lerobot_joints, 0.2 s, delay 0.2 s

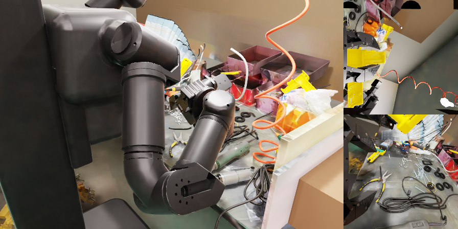R joints 29 -35 -15 -148 -134 58 -62, 226 -97 109, 27 63 -73, 10 -77 -63, 108. L joints 26 36 -3 -135 54 9 -33, 336 47 252, 47 -86 21, -85 -37 37, 46. Camera -332 -764 602, 54 70 -47, 79 -61 0
{"right_j1.pos": 28.8, "right_j2.pos": -34.6, "right_j3.pos": -15.3, "right_j4.pos": -148.2, "right_j5.pos": -134.5, "right_j6.pos": 58.1, "right_j7.pos": -62.2, "right_grip.pos": 100, "left_j1.pos": 25.6, "left_j2.pos": 36.3, "left_j3.pos": -2.6, "left_j4.pos": -135.3, "left_j5.pos": 54.4, "left_j6.pos": 9.1, "left_j7.pos": -33.2, "left_grip.pos": 43}

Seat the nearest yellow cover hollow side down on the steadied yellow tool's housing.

{"right_j1.pos": 24.6, "right_j2.pos": -24.7, "right_j3.pos": 1.7, "right_j4.pos": -128.1, "right_j5.pos": -156.9, "right_j6.pos": 49.2, "right_j7.pos": -40.3, "right_grip.pos": 100, "left_j1.pos": 25.6, "left_j2.pos": 36.3, "left_j3.pos": -2.6, "left_j4.pos": -135.3, "left_j5.pos": 54.4, "left_j6.pos": 9.1, "left_j7.pos": -33.2, "left_grip.pos": 0}
